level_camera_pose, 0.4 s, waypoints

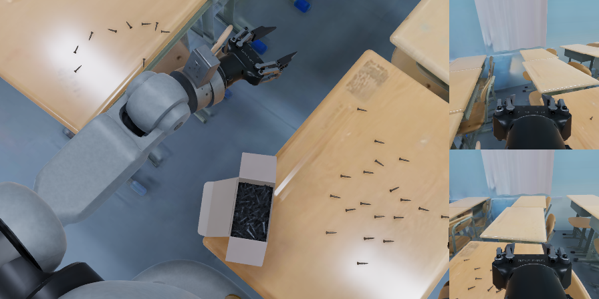R 453 844 158, 50 36 79, 84 3 -55, 61. L 109 830 473, 73 34 59, 61 5 -79, 62. Camera 1029, 0 95 30, 100 0 0
R613711290550536579584503445061 L527708368573534559561505421062

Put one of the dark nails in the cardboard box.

R597713283539555574587504450020 L504710376569553550549518415014
